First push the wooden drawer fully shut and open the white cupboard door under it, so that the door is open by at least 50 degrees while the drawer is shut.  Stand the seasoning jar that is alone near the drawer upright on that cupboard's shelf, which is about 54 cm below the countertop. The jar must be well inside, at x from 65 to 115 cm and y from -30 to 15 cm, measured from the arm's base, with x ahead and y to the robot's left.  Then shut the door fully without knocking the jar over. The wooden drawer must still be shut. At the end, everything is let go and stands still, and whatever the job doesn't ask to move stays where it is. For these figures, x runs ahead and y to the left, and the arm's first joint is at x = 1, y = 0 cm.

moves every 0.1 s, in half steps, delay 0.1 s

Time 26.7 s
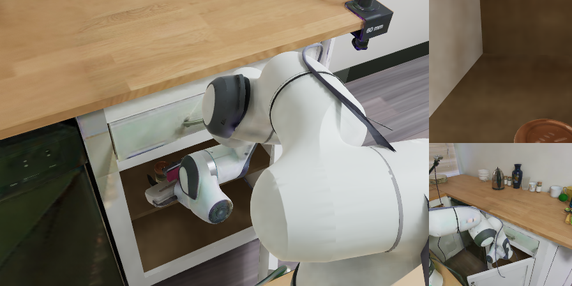C546 R457759471447543573581501559079e521623392

R524474452495494494500
R529462434492490493500
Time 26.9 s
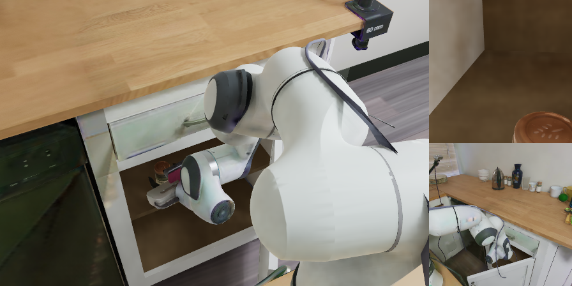C546 R459758468447545572580500560079e522620394

R526448409490486492500
R519442403492484493500
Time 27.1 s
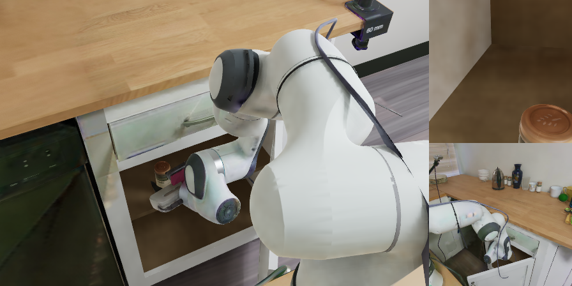C546 R462754460446549568578499563079e525611398

R508436393492482493500
R506434389490480492500
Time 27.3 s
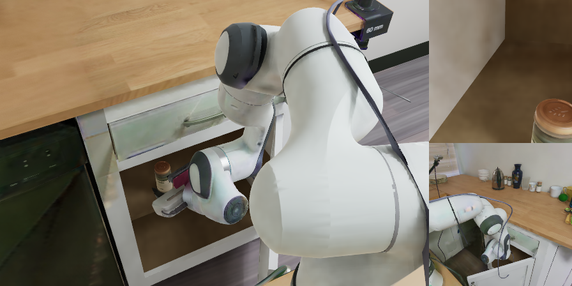C546 R463749450443553563574499567079e527601400

R521428402487482491500e480386500
R537424417485486491500e477382493
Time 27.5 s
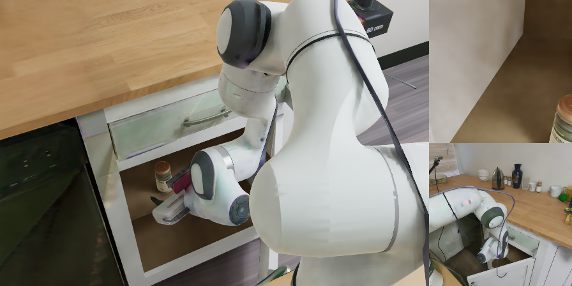C546 R464742439441558556569500573079e527591401

R558424440485492491500
R569426453482496491500
